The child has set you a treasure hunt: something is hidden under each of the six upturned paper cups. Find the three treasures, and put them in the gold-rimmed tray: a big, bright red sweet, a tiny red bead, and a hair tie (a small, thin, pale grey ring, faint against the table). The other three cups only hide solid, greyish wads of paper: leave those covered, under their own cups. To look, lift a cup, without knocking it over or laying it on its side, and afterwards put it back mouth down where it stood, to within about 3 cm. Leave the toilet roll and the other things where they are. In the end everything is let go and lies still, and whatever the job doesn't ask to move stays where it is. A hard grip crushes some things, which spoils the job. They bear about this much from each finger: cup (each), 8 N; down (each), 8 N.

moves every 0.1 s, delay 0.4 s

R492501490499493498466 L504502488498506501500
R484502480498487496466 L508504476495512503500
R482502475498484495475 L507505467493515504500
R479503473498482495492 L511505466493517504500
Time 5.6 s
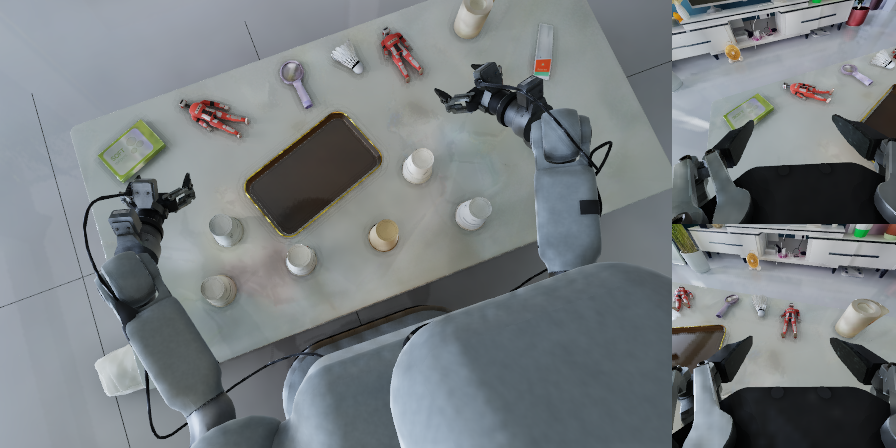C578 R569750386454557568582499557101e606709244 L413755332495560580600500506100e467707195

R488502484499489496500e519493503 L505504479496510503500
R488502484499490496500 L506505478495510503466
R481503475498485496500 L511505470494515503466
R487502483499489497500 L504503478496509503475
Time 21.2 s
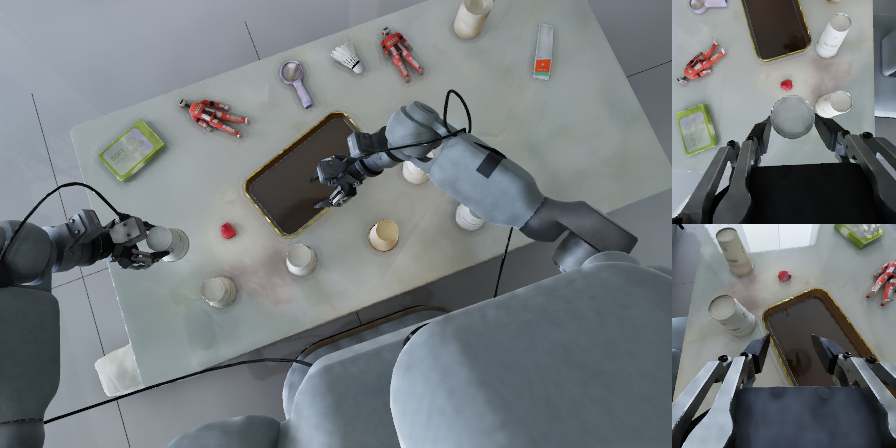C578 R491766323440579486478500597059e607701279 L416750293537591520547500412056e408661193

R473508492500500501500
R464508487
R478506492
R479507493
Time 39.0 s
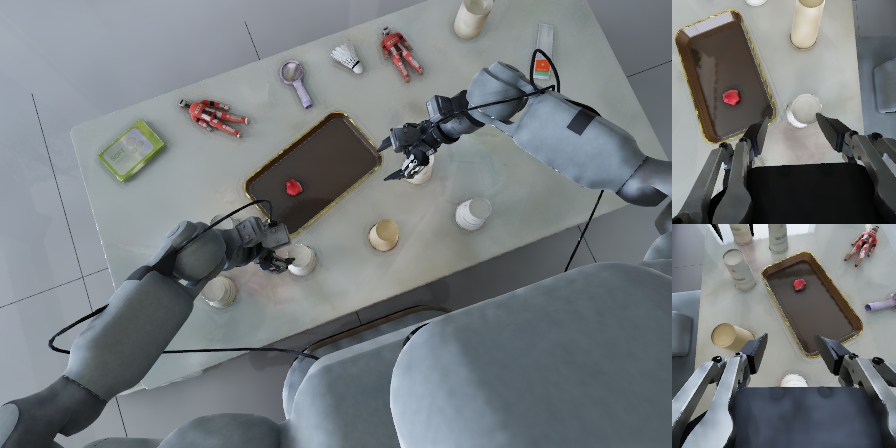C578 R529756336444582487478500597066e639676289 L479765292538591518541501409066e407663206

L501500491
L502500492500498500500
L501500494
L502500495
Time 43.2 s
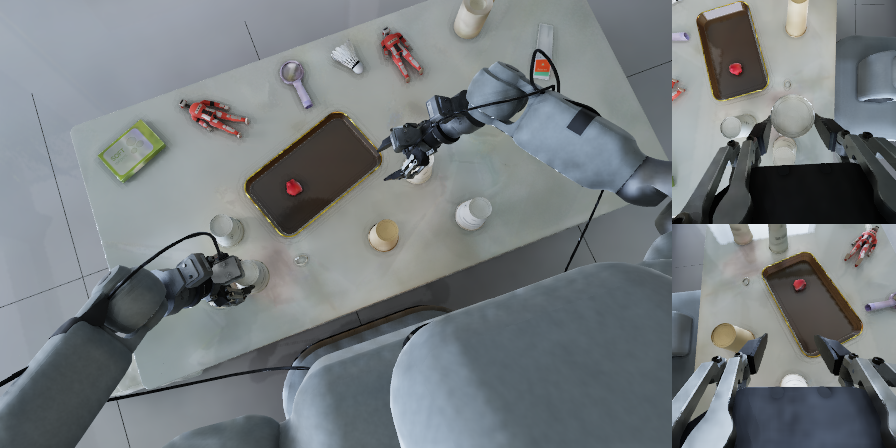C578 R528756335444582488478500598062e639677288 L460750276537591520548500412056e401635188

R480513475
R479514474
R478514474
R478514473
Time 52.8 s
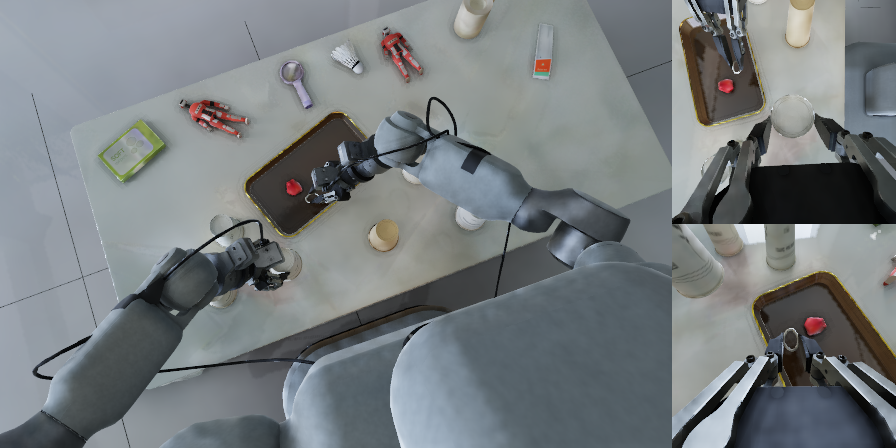C578 R490778327443581486476500597023e606698286 L479763285537591520547500412056e406658198

R504526511 L500526501
R502518505500501499514 L498517499500500500514
R503507503500501499514 L498507499500500500511
R501500502500500500510 L497502500500500501507
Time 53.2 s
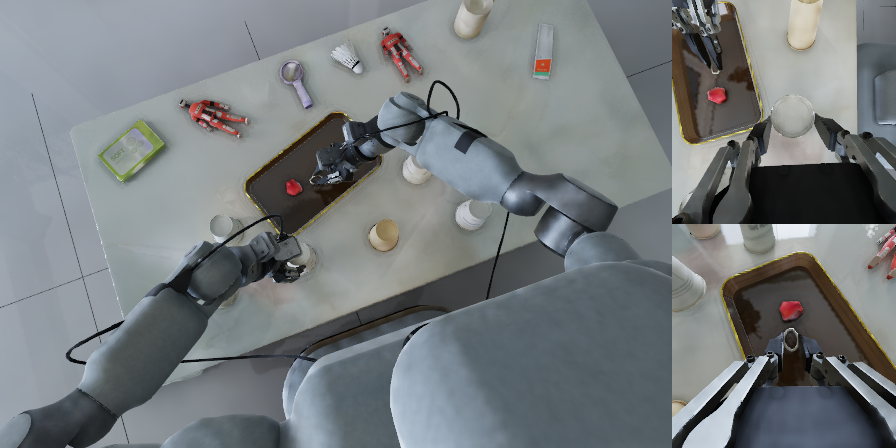C578 R492785338443581487477499597023e601697290 L485773289538590520547500412056e409667203

R500499502 L497501500
R500500503 L498501500
R500499502 L498501500
hold
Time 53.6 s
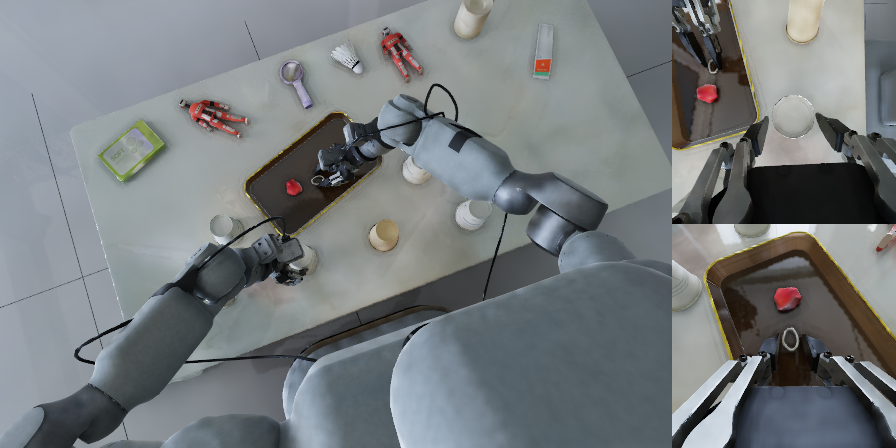C578 R492790338443581487477500597036e598697291 L485777289538590520547500412065e411670204

R506490497501501499500 L499492501
R511481493501501498500 L499483501
R517470486501501497500 L497471500
R520462482500501497500 L494464498
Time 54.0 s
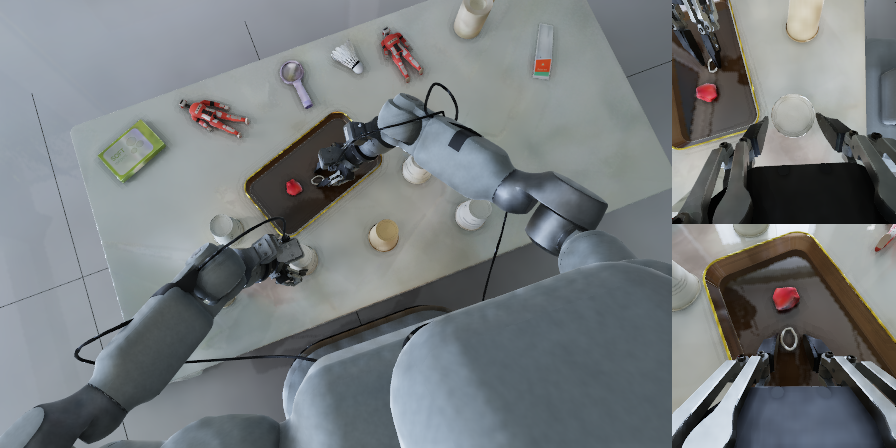C578 R492789339443581487477500597036e600697291 L485777288538591520547500412065e410669204

R523459478501501498530 L488462496
R526461477501501497530 L484463493
R526472474501500497521e532495481 L489478496
R524480477501500498506e528497480 L498492500
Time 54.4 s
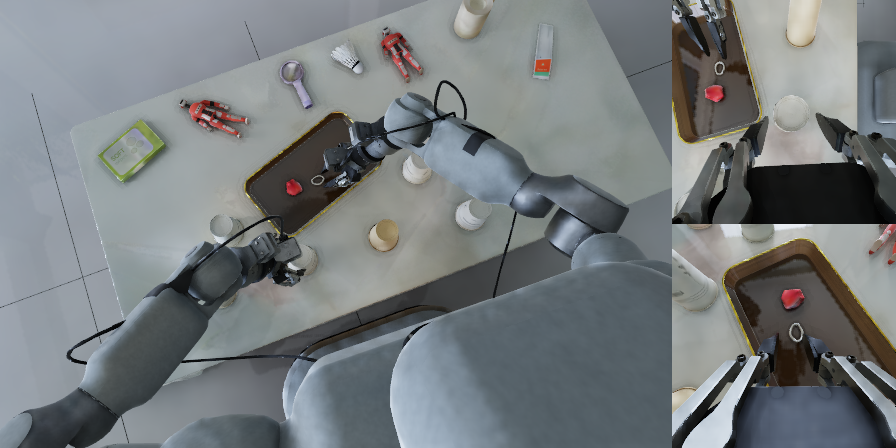C578 R499779334447584489480500598036e609695288 L483768287537591520547500412065e408664202

R524486478 L502498500
R526491479501501498500
R528495477501502497500
R526497476
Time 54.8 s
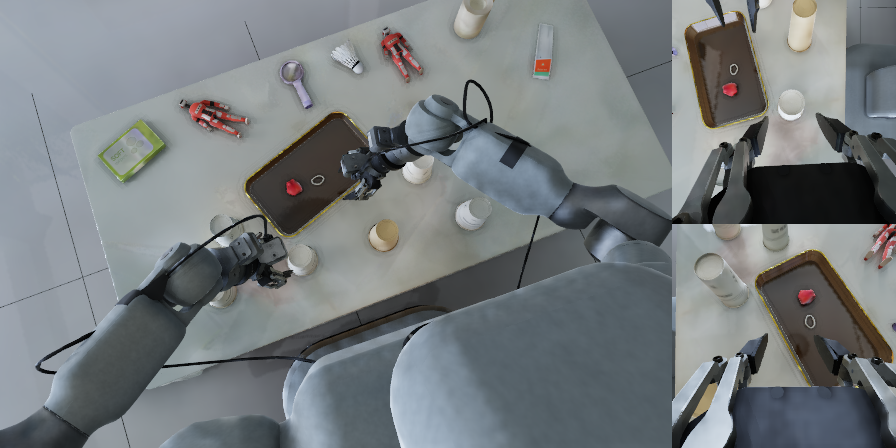C578 R510767325451586491481500598066e623692282 L478759286536591520547501412065e405657198

R527498477500501498500
R528500478500501497500 Le497495504
R525500478e519493479 Le497494504
R515500486500500499500e510498483
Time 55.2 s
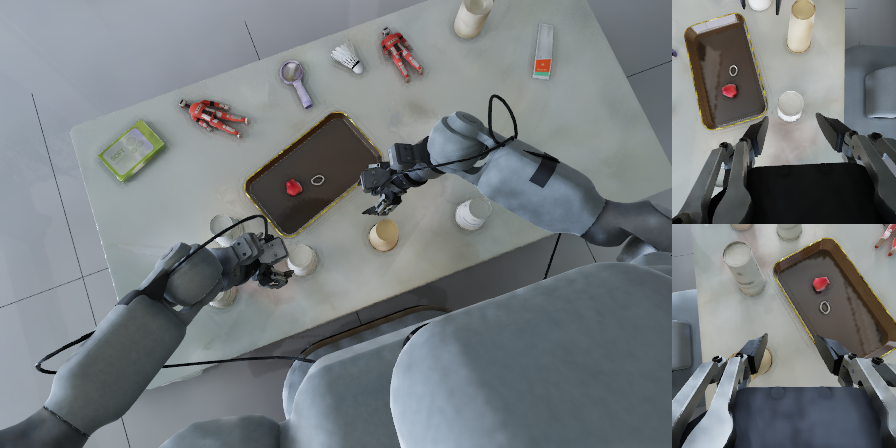C578 R521764317453588492483500599066e633689275 L479758286537591520547500412065e405656199

R513501489500501498500
R514500490
R514500490
R511500491500500499500
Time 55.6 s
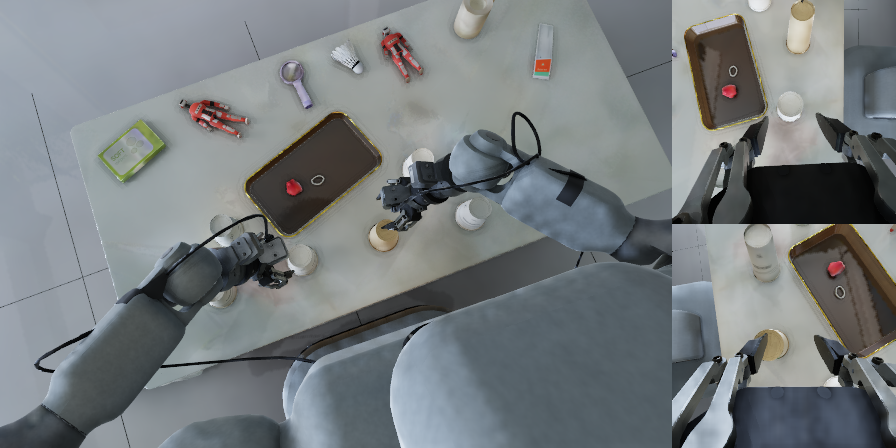C578 R530764309455589493484500599066e641686269 L479758286537591520547500412065e404655199

R509501492
R508501494500501499500e504500490
R508500495e503501489
R506500494
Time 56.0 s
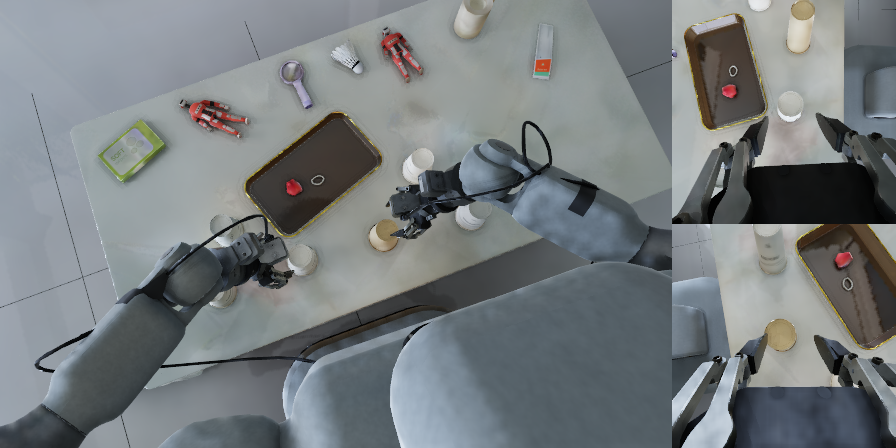C578 R534764306457590493485500599066e645684265 L479758286537591520547500412065e404655199

R505500494 Le497495504
R505500495 Le497494505
R504500498
R502500499
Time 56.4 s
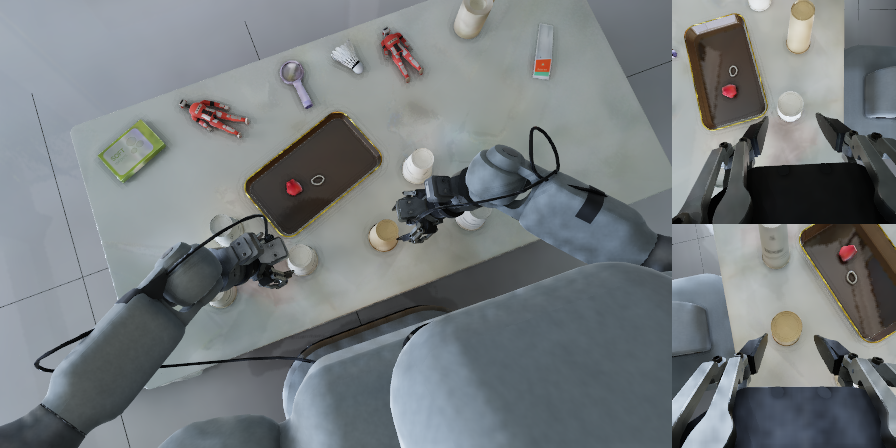C578 R537764304458590494486500599066e646683262 L479758286537591520547500412065e404655200

hold
hold
hold
hold
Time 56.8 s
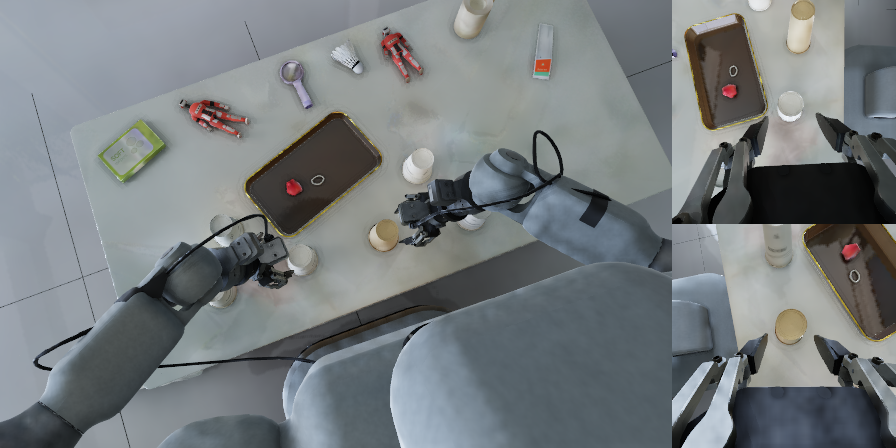C578 R538764303458590494486500599066e647682260 L479758286537591520547500412065e403654200

hold
hold
R492511499500500499500
R484521499
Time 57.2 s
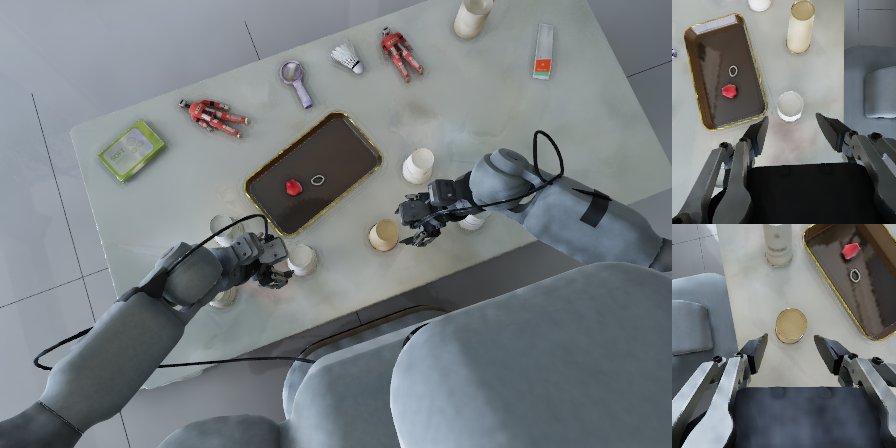C578 R538764303458590494486500599066e647682260 L479758286537591520547500412065e403654201

R483527498500500500495
R489530500500500500495
R495520499500500499495e488512494
R498507500500500499495e493507495
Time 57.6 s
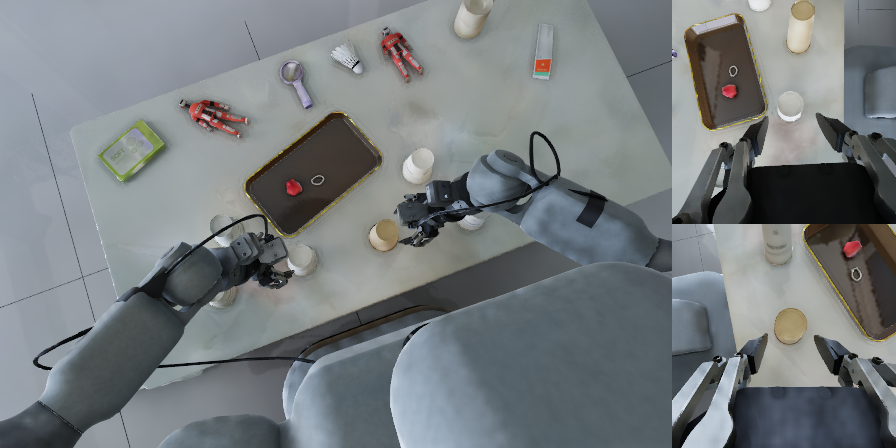C578 R536768302458591494486500599066e645684260 L479758286537591520547500412065e403654201

R498500500499501500495
R500500501500500500495
R500500500500500500495
hold
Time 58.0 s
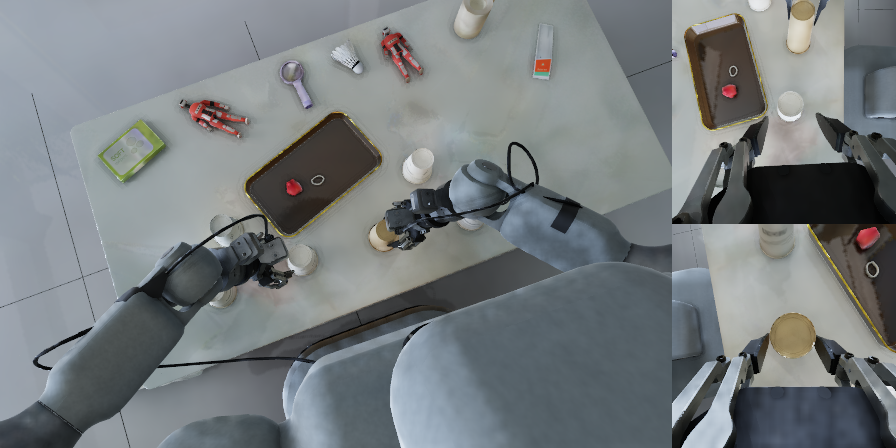C578 R533776302459591494485500599060e640689260 L479758286537591520547500412065e403654201

hold
hold
R502488500500500500495
R504475500500500500508
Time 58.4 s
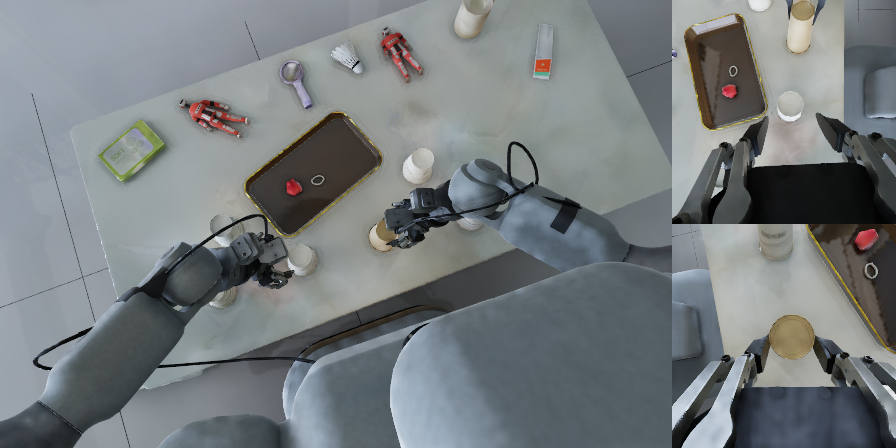C578 R533776303459591494486500599056e640689259 L479758286537591520547500412065e403654201

R517465504
R529461506
R540463508e530470490
R542465508e529467487
R544467507
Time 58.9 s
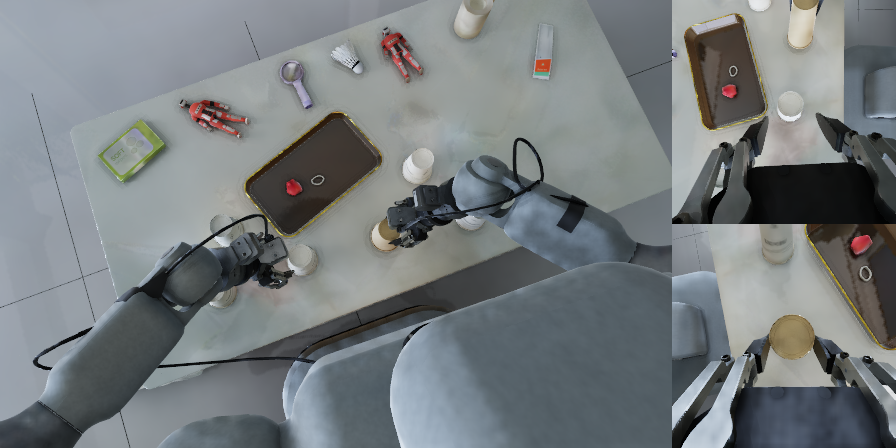C578 R536768302459591494486501599056e644685259 L479758286537591520547500412065e403654201

R544468508
R526481505
R508494502
R500499498
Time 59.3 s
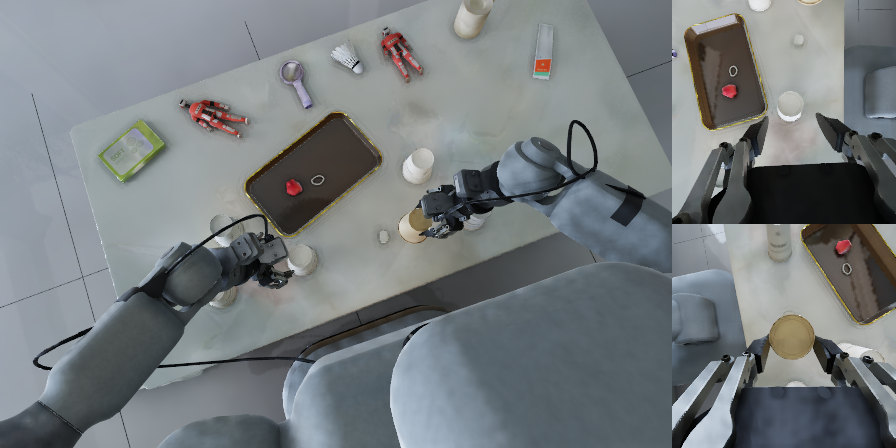C578 R553753305459591494486500599056e655673256 L479758286537591520547500412065e403654201

hold
hold
hold
hold
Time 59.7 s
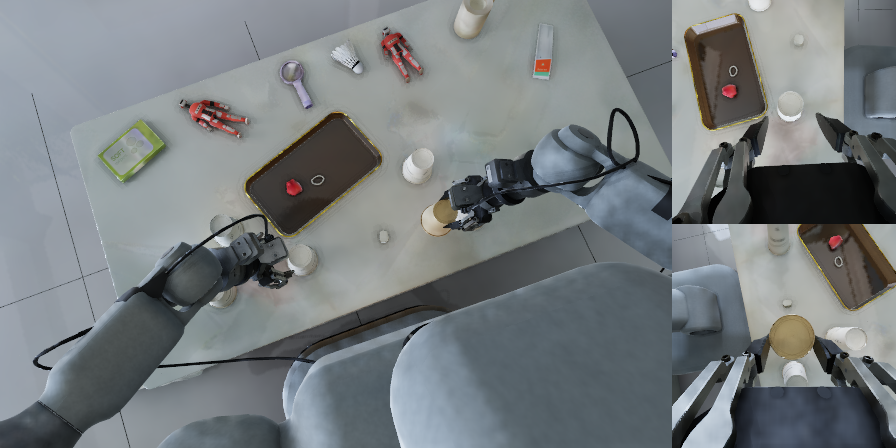C578 R560749307459591495486500599056e660665255 L479758286537591520547500412065e403654201

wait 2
R491506498
R481512497
R472517496
R470519497
R473517496
R473517497
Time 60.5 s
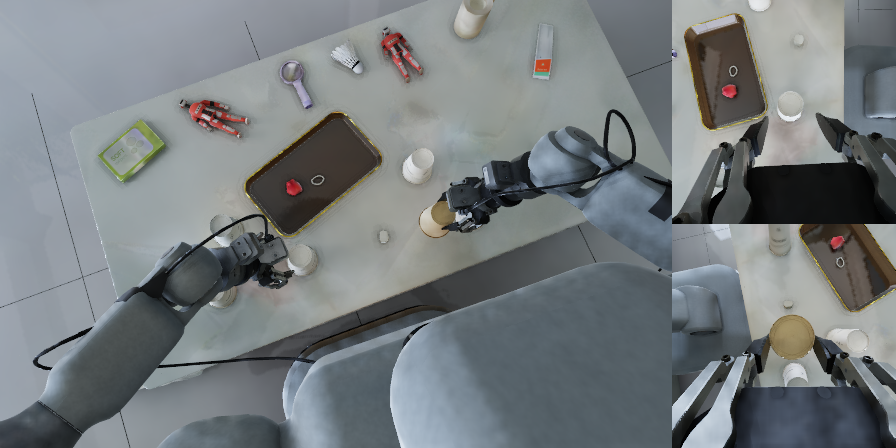C578 R556751305459591494486500599056e658668255 L479758286537591520547500412065e403654201

R471519497
R471518496e475529497
R476523497e475527493
R478528497
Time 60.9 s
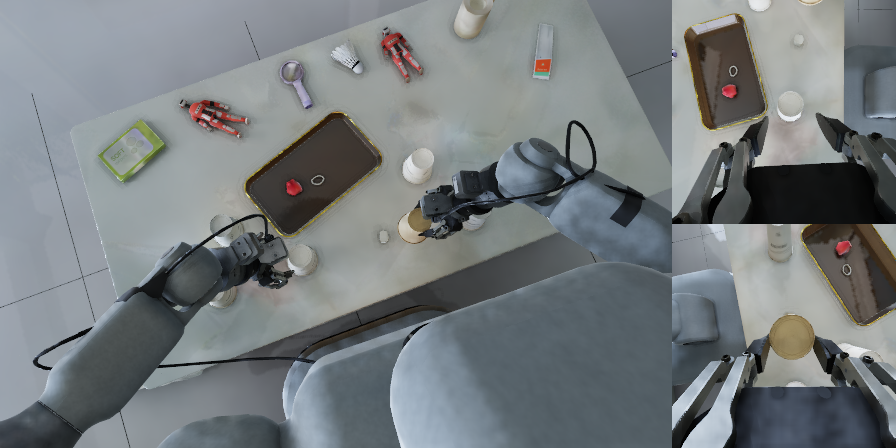C578 R545758304459591494486500599056e651679257 L479758286537591520547500412065e403654201

R484525497
R491523498
R496524501e487512490
R499516500499500500514e490509491
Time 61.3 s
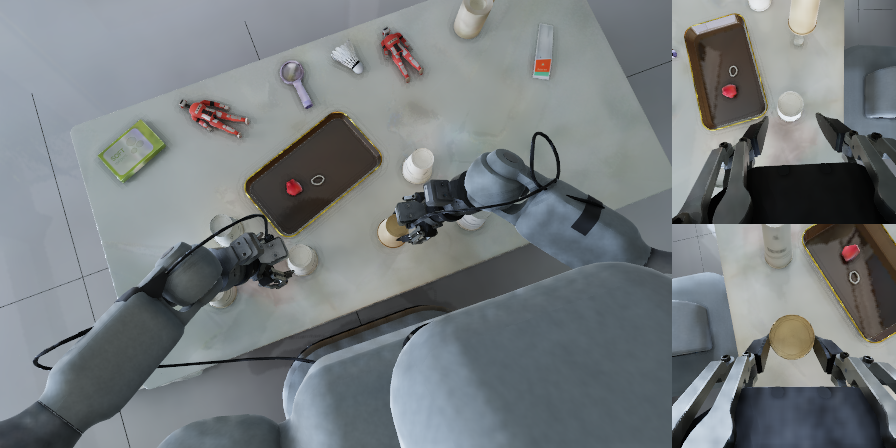C578 R535767303459591494486500599056e642688256 L479758286537591520547500412065e403654201

R500506498499501500511
R501501501500501500507
hold
hold
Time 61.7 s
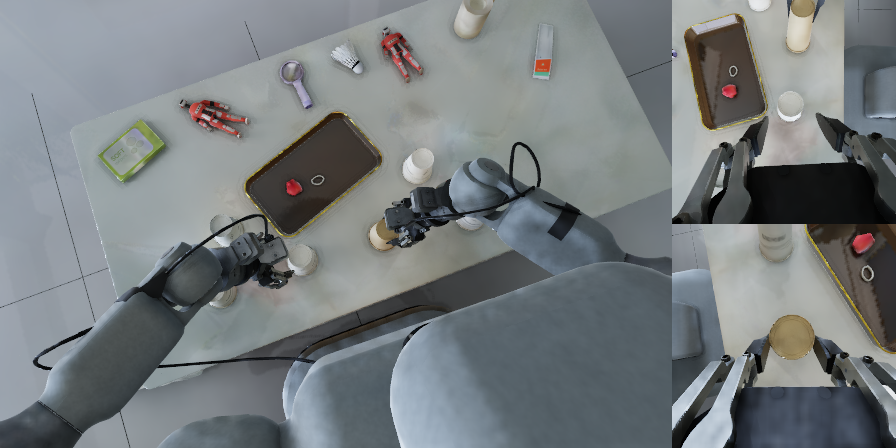C578 R533776302459591494485500599059e637693254 L479758286537591520547500412065e403654201

hold
R499488499
R499475499
R506466512
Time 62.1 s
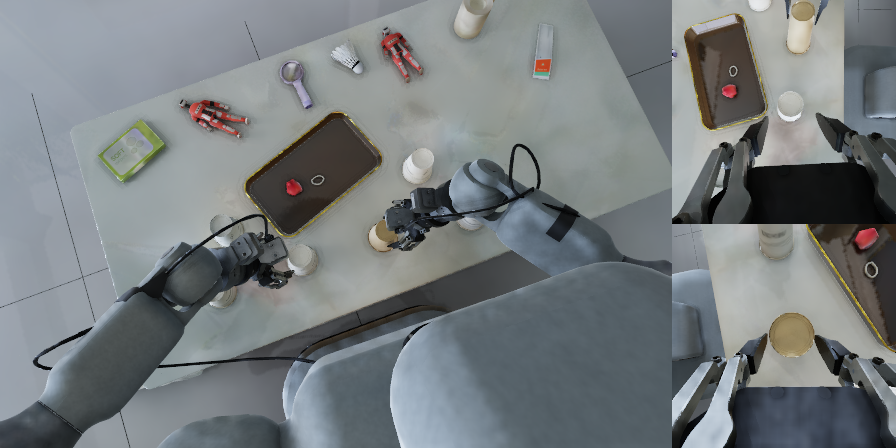C578 R533776303459591494486500599067e637693254 L479758286537591520547500412065e403654201

R513464524e506493509
R518479535e503496509
R518494536
R522503533
R522503534
